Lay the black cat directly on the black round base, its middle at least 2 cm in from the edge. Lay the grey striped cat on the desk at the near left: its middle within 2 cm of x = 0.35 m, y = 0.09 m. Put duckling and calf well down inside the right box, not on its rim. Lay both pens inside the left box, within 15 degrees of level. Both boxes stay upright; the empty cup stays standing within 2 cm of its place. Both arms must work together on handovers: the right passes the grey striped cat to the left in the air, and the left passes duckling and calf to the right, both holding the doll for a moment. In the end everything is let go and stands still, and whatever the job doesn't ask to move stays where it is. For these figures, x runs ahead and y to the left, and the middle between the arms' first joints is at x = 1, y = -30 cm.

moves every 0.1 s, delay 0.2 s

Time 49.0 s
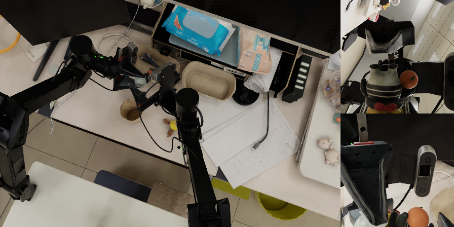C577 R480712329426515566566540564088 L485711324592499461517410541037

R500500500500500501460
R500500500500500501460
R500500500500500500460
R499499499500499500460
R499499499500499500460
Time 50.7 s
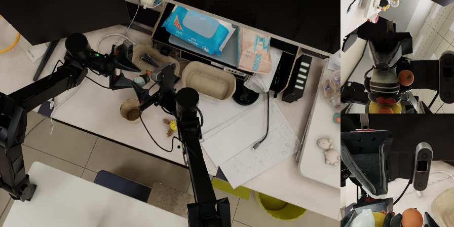C577 R480713329426515565565541564063 L480712327593499463516410541060

R536513504486514490490 L506475487523492498500
R537521510481518486490 L516475482530490499500
R539524512479520485490 L519478481534488500500
R540525512477521484490 L522490479535490504500
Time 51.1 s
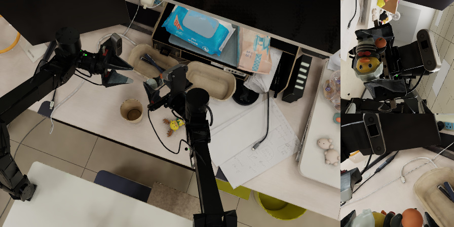C577 R491716328436530570575543550063 L478704326596506473512403522060

R540528512476521484490 L523502479536492507500
R542531510474522484490 L524517477535495512500
R543530508474522484490 L525524476535496514500
R542528507475522484490 L523531477535499515500
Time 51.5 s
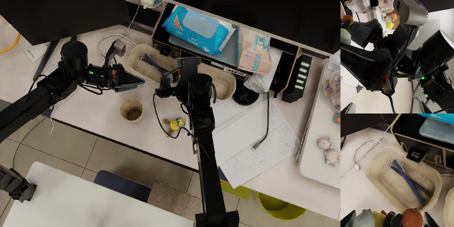C577 R505723334464560571592536517063 L487700317597520489517404480060

R540527505476521485490 L521534479535501516500
R537526503478519487490 L518537483534504517500
R534523501480517488490 L516538485534505518500
R530528500483515490490 L513543488532507520500
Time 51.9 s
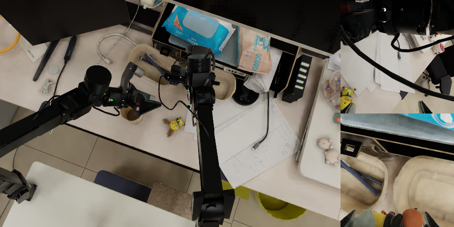C577 R519732339493582556597519485063 L496712307592540503534426442060

R526534499485513491490 L511545489532509521500
R517537498490508494490 L509545491530510521500
R510536497495504496490 L509542492530511520500
R505527500499502498490 L508537494526510518500
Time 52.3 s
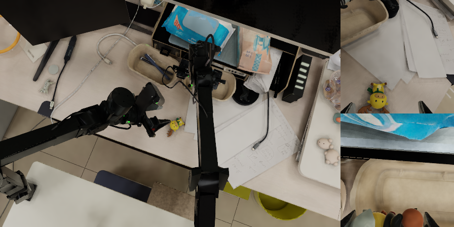C577 R528743341510591539594504467063 L501728302580559514541465416060

R505518503 L508531495523508516500
R505511504502502498490 L506522497518506511500
R505510503 L505515497513505508500
R505505501 L503506500507503503500
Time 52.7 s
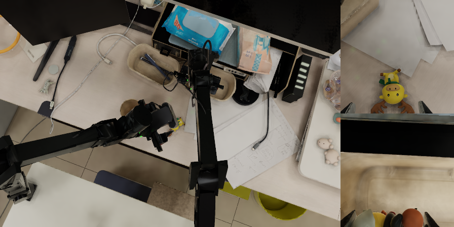C577 R529754340512593535594501466063 L503743299567570525534502406060

R504502500 L502502500503502501500
R504500499 L502499500
R504500499
R504500499
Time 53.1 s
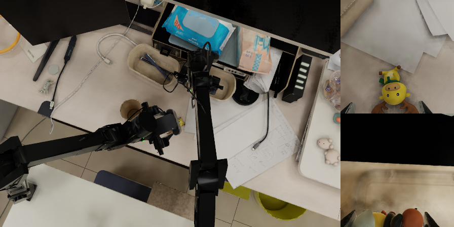C577 R529756341512592536594501466063 L504746298565571529530511405060

R504500499
R504499499
R502499499
R502499500
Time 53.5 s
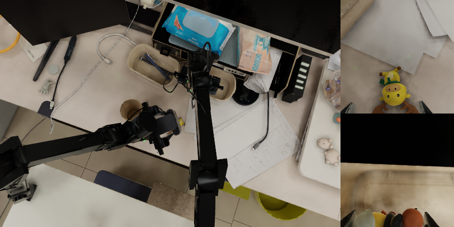C577 R530756341513592536594500465063 L504746299565570529530512405060

R501498500
R501498500
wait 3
R500499500500499500514 L502506500502498504494
R500499501500499500511 L503512501504495507494
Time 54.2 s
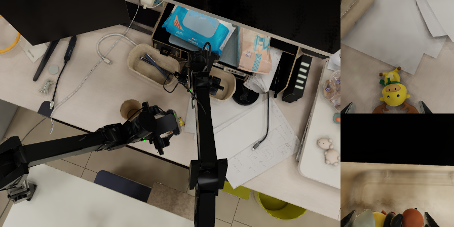C577 R530757341514592536594500465063 L504746299565570529530512405060

R500499501500499500508 L503519503505494509500
L503522506505493509500
R499491498 L503522507503495506500
R499480497 L503519506501497503500
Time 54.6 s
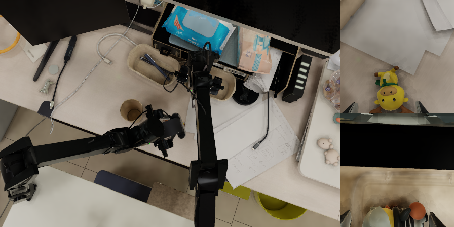C577 R530756341514592536594500465072 L506751298558574535531519407055

R499467496 L504513506
R499459493501499500500 L505508507
R499463486503498500500 L503502505
R498470481505496499500 L501499504
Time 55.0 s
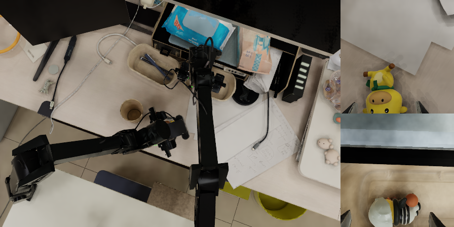C577 R530746341514592538593500465072 L507759299554576537532522408055

R498476482508495498500 L500498503
R498480484511494498500 L500499503
R498484486511494497500 L500499503
R498485488511494498500 L500499503
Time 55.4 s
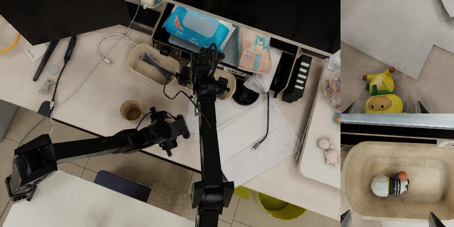C577 R531735333514589544595501468072 L508760300554576537533522408055

R498491495507496499500 L500498503
R498496502504497499500 L499499502
R498502503
R498503501
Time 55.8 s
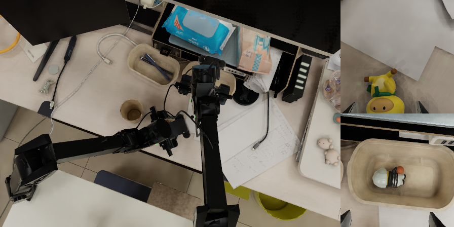C577 R531729328513583554596502473072 L508760300554575537533522408055

R498501501
R498501502
R498501501
R498501501
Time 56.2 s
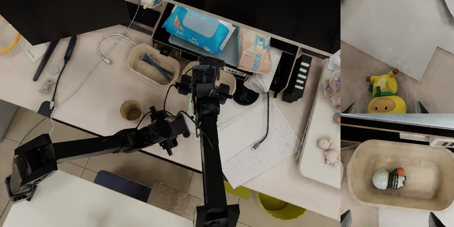C577 R531730329513583554597501474072 L508760301554575538534522408055

R498502500
hold
hold
hold
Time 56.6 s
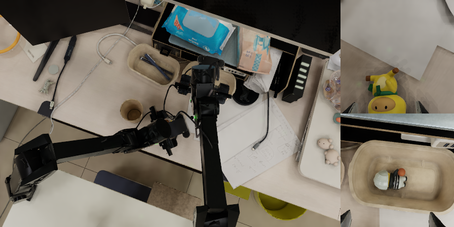C577 R530730329513583555597502475072 L508760301554575538534522408055

hold
R499498497499502506505 L500499500500500500460
R498497494499504511505 L501499500500500500460
R497493489498508520500 L501500500500500500460
R497490485497511526500 L500499500500500500470
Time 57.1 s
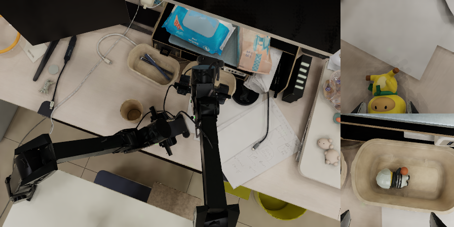C577 R529730328510583554597505475075 L508760301554575538534522408036

R495490483496512531500 L500499499500500500471
R494490482496512533500 L500500500500500500471
R493491482496513534500 L500500500
R492492484496513535500
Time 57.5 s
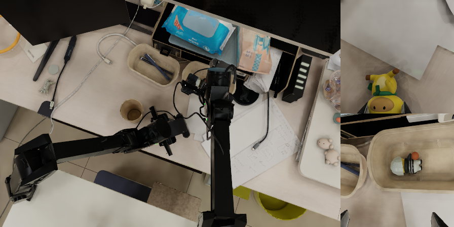C577 R529726324490584553586534462077 L508760301554575538534522408030

R492491486497513535500 L499488499
R493489488497512535500 L498476498
R494487489497512534500 L494460496496499494490
R493487489497512534500 L490451494492498489490
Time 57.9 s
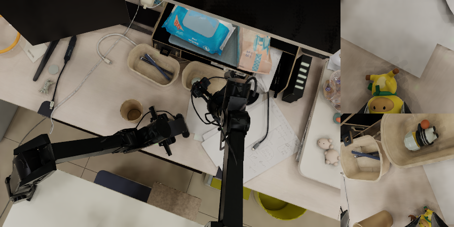C577 R527724318464576554556564447077 L507758300553576537534522408030

R493488489497513535500 L484453493484498483490
R494487490498513535500 L480460492478497478490
R495486491498512534500 L480463493476497475490
R495485491498511533500 L483459492476497473490
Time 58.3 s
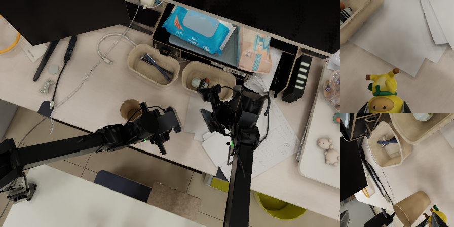C577 R525721313445558559516577439077 L503740298564571530539504408030

R496485492499510530500 L486456491475498472490
R497486493499509528500 L487457491475498472490
R497486494499508525500 L489459494474500473490
R498487494499508523500 L492460496474501474490
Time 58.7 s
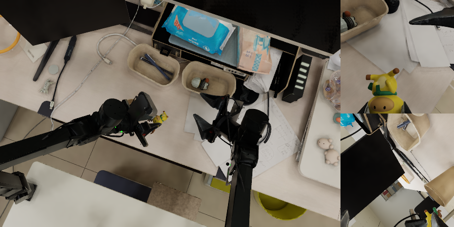C577 R523717309436536568476575438077 L494725297583554516540463416030

R498487493499508523500 L498463499473504475490
R499488493499508523500 L503466503473506475490
R499487493499508523500 L513474509473511477490
R499487493499508523500 L521482513473515480490
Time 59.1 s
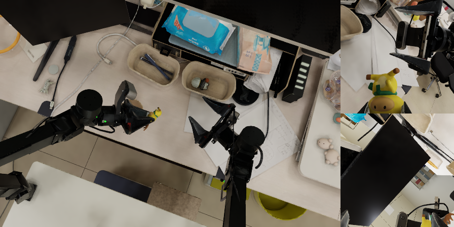C577 R522714306436518575449563441077 L492711298596528503523427436030

R499485491499509525500 L528488517475519483490
R500485490498510527500 L532491518478520484490
R494484501499509524500 L529495516481519486490
R489484512499508520500 L525496515484517488490
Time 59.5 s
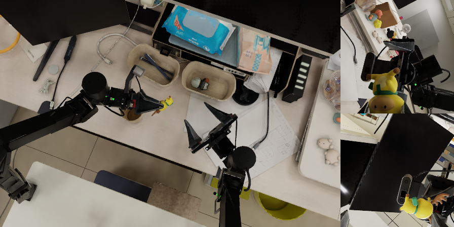C577 R520711302441502581428543446077 L501707306598502482495407464030

R489490518499505512500 L518495510488514491490
R492495520499503506500 L513496507491511494490
R497498513500502502500 L506497503496506497490
R501500506 L501499500498502499490
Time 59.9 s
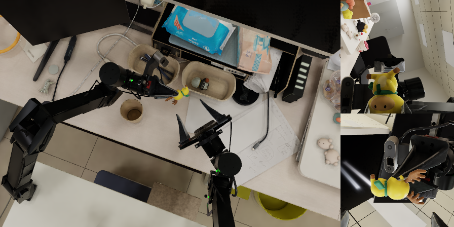C577 R516707305447491585417527451077 L511706312592483466478403487030

R502501503
R502500503
R502500502
R502501502
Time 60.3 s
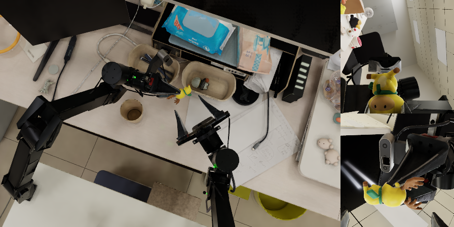C577 R515706307448491585417527452077 L511706313591481463476403491030

R502501502
hold
hold
hold
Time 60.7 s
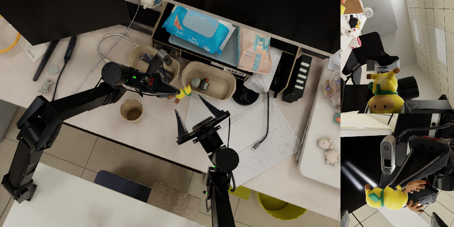C577 R515707308449491585416526452077 L511705313591481463476403491030

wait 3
R495498507
R490495515
R487496518
R488500518
R490502515
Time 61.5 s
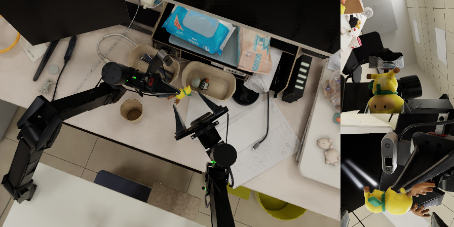C577 R513704311449489585416527453077 L511706313591481463476403490030

R492501512
R496501506
R498502502
R499503501
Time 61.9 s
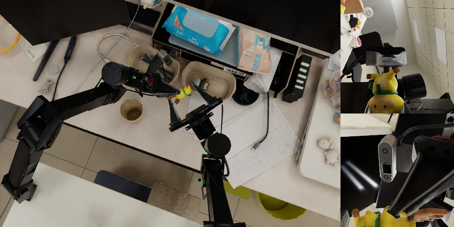C577 R510704317449490585416526453077 L511706313591481463476403490030

R499502500
R499502500
R499502500
hold
R499501500499500500460
